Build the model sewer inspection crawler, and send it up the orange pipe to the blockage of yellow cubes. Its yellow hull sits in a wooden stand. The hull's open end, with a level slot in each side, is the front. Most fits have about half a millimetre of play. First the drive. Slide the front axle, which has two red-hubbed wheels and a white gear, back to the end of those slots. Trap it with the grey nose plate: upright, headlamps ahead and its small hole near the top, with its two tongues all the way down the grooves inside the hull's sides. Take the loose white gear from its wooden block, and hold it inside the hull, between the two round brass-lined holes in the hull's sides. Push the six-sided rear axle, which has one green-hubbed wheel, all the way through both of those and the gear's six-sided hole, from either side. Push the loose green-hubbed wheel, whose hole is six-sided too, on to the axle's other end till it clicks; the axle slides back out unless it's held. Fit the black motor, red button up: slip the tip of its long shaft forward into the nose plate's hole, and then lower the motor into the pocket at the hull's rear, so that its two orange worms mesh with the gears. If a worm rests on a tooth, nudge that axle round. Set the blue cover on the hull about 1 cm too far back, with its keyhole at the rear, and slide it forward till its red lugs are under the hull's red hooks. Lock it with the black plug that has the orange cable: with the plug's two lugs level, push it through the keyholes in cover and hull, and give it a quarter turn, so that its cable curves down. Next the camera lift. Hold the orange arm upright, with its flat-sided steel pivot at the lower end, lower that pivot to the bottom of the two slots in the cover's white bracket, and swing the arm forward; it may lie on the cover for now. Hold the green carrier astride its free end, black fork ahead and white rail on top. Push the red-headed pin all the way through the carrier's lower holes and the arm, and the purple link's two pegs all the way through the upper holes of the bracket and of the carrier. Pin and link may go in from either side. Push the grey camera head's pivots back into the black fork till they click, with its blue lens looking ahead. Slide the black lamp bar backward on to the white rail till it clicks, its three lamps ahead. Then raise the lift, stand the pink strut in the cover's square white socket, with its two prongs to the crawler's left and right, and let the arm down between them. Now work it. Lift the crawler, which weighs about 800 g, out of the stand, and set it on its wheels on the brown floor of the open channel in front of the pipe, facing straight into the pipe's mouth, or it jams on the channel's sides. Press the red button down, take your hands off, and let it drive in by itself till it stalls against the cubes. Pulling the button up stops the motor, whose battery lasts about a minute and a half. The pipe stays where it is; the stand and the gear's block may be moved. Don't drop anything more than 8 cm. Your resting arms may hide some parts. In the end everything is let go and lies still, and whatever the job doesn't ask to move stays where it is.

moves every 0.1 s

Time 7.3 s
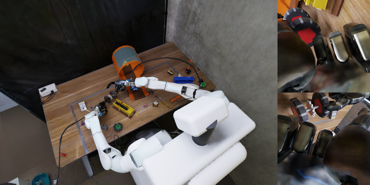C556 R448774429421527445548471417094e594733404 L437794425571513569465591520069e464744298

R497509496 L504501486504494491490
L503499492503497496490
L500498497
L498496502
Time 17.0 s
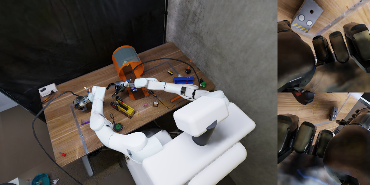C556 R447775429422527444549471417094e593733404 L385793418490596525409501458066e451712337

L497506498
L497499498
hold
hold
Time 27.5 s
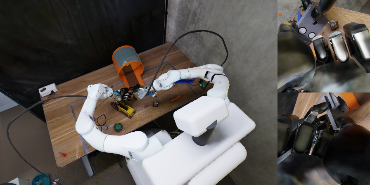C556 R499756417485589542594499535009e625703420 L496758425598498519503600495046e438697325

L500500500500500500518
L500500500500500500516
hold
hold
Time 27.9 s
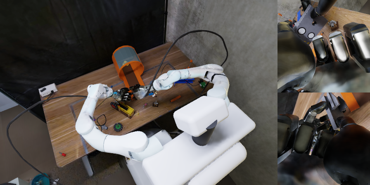C556 R499756418485589543594499535009e625703420 L496758425598498519503600495058e438697325

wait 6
L487499485
L474498470
R492502502492504501494 L460487466499492499500
R484503503485507502494 L459473469497486498500
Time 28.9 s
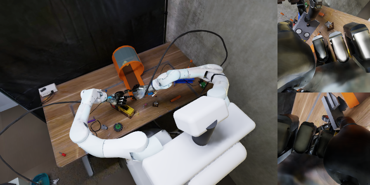C556 R498756417486592536595502532009e624704420 L485754415597496526506600493058e433694312

R476503508480511503494 L459470481496478497500
R472503508477513504494 L462471493496473496500
R470504510475513504494 L463484496495471496500
R471505509475513504494 L463494496494471496500
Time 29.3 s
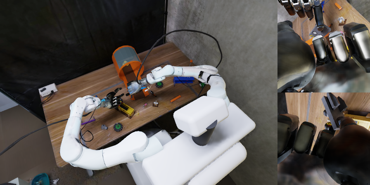C556 R487758419485599506598515513009e617708420 L469743412579492561517598491058e431688291

R471505510475514504494 L465509494493471495500
R471505508474513504494 L466517494494471495500
R471506508474513503494 L474522494495477496500
R471506509475513503494 L483522494496483496500
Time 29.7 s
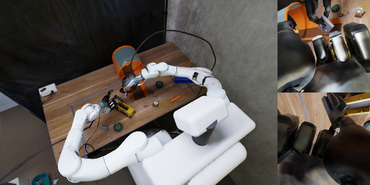C556 R476761422478594474597520488009e609713419 L457747411551492585527596493058e433687278

R470506508475513504494 L486521496496485496500
R470506507474514504494 L483521497496484497500
R471507507474513503494 L476535496496478497500
R471507506474513503494 L468551494494471495500
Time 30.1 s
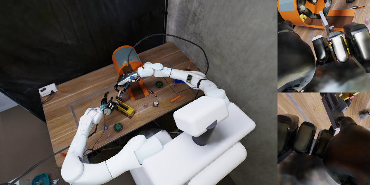C556 R465763425466577447592516463009e600718417 L447756411526494596533594497058e436692274

R472507507476513503494 L473563492493473494500
R473507505477512503494 L481562494494478494500
R477511504479510503494 L487553496496484495500
R479515503482509503494 L489546496497489497500
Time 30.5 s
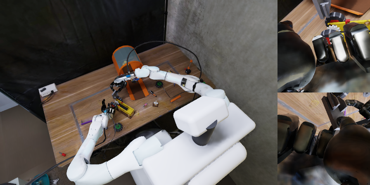C556 R455766427453557433584506446009e591723413 L439778410497499600540592502058e437702274

R487522502488506501494 L493527497498494499500
R493526499494502501494 L497512497e505513498
R497516499 L499502499e504508497
R499508497
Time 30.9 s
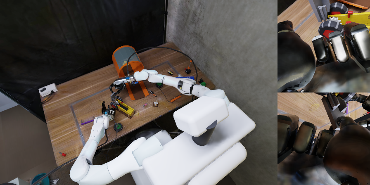C556 R453773428449551430582502442009e586725410 L438782409494500600540591502058e439707274

R499500498
R499500498
hold
hold
hold
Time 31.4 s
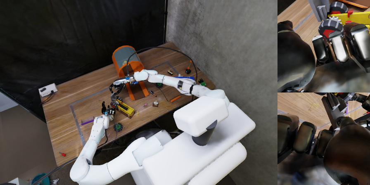C556 R452773427450551430582502443009e586725410 L438782409494501600540592502058e439707274

hold
hold
R501503500499500499494
R501506500
R501506499
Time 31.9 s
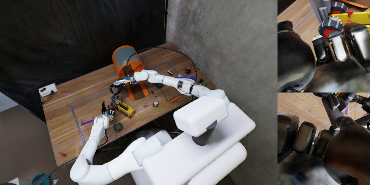C556 R453775427450551430582501443009e585725409 L438782409494501600540592502058e439707274

R500505499
R500505499
R500507500
R500506500
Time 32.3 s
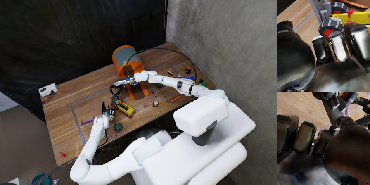C556 R452776427450550430582501443009e584725409 L438782409494501600540592502058e439707274

R500505500
R500504500
R500504500
R500506500
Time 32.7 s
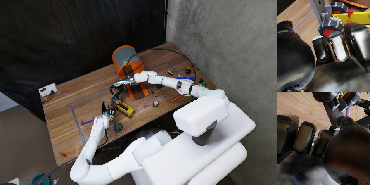C556 R452778427450550430582501443009e583725408 L438782409494501600540592502058e439707274

R500507499
R500507499
R500507500
R500508500
